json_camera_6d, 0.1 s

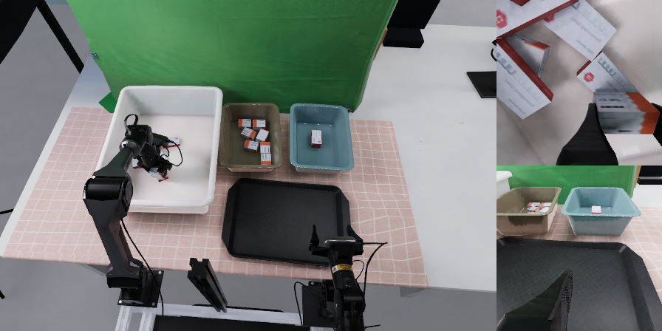R 253 195 920, 1 -66 75, 100 0 -1, 100. L -333 21 1111, -1 54 84, 94 29 -18, 52. Camera 1029, 1 -51 -86
{"right": {"position": [0.253, 0.195, 0.920], "rotation": [-0.003, -0.753, -0.658, 1.000, 0.001, -0.006], "gripper": 0.100}, "left": {"position": [-0.333, 0.021, 1.111], "rotation": [0.339, -0.788, 0.513, 0.941, 0.289, -0.178], "gripper": 0.052}}

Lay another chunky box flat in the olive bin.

{"right": {"position": [0.253, 0.195, 0.920], "rotation": [-0.004, -0.753, -0.658, 1.000, 0.001, -0.007], "gripper": 0.100}, "left": {"position": [-0.325, 0.001, 1.074], "rotation": [0.400, -0.819, 0.411, 0.914, 0.323, -0.245], "gripper": 0.035}}
